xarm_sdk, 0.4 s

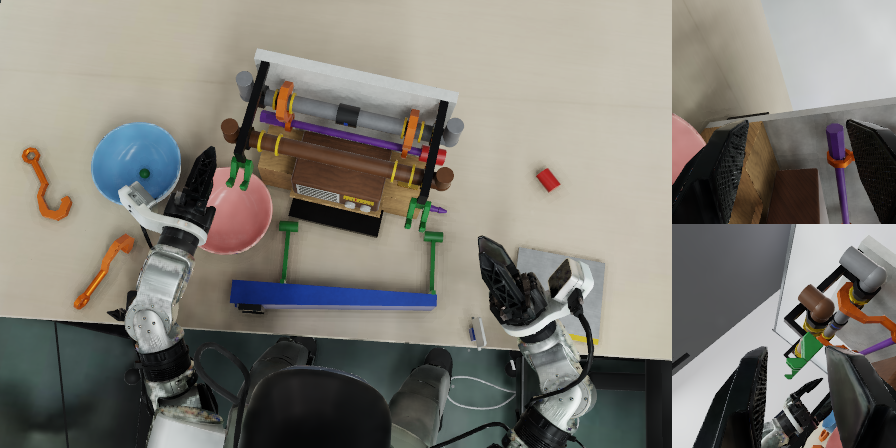R 255 -154 223, 56 65 51, 71 -6 -70, 32. L 349 207 142, 99 -11 -13, 10 -24 97, 56. Camera 77 -5 940, 26 3 -97, 13 -99 0
right.set_servo_cartesian([255.4, -153.9, 222.6, -53.8, -29.8, -60.9])
right.set_gripper_position(327)
left.set_servo_cartesian([349.4, 207.0, 141.8, 97.6, -13.0, 82.0])
left.set_gripper_position(579)

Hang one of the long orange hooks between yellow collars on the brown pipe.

right.set_servo_cartesian([207.2, -134.3, 207.9, -52.1, -35.9, -64.6])
right.set_gripper_position(250)
left.set_servo_cartesian([328.7, 257.4, 129.1, 104.2, -20.2, 80.1])
left.set_gripper_position(586)
